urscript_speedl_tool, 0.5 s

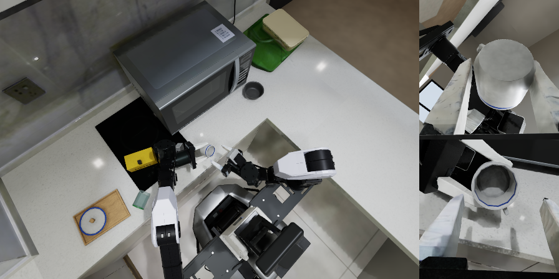R 38 784 224, -75 27 60, 63 1 78, 75. L -16 806 249, 88 24 41, -12 -71 69, 52. Camera 926, 0 94 34, 100 0 0

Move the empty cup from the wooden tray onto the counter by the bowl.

speedl(in_tool([0.000, 0.000, 0.000, 0.00, 0.00, 0.00]), a=5) # right
rq_move(64) # right
speedl(in_tool([-0.002, 0.005, 0.019, -0.01, -0.09, 0.00]), a=5) # left
rq_move(228) # left
